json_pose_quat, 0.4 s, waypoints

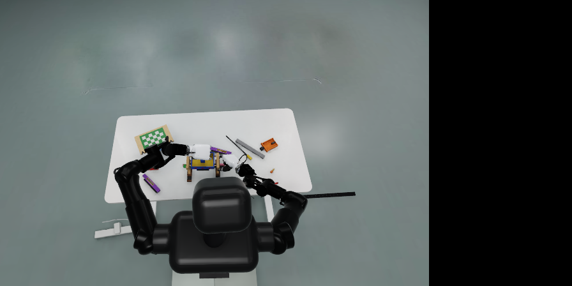R 423 -26 59, -1 87 -50, 100 1 0, 43, tips -45 117 186, -46 179 203, -49 123 149, -68 130 138, -88 137 128. L 429 56 140, -1 -1 -100, -1 -100 1, 22, tips 36 112 189, 39 172 200, 43 125 148, 65 130 140, 85 134 133. Camera -90 -7 1309, 47 0 -88, -1 -100 0
{"right": {"position": [0.423, -0.026, 0.059], "rotation": [0.356, -0.608, -0.616, -0.352], "gripper": 0.043, "thumb": [-0.045, 0.117, 0.186], "index": [-0.046, 0.179, 0.203], "middle": [-0.049, 0.123, 0.149], "ring": [-0.068, 0.130, 0.138], "little": [-0.088, 0.137, 0.128]}, "left": {"position": [0.429, 0.056, 0.140], "rotation": [0.007, 1.000, -0.005, -0.004], "gripper": 0.022, "thumb": [0.036, 0.112, 0.189], "index": [0.039, 0.172, 0.200], "middle": [0.043, 0.125, 0.148], "ring": [0.065, 0.130, 0.140], "little": [0.085, 0.134, 0.133]}}

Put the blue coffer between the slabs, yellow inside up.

{"right": {"position": [0.423, -0.026, 0.060], "rotation": [0.357, -0.608, -0.616, -0.352], "gripper": 0.000, "thumb": [-0.045, 0.116, 0.186]}, "left": {"position": [0.430, 0.056, 0.130], "rotation": [0.007, 1.000, -0.004, -0.004], "gripper": 0.000}}
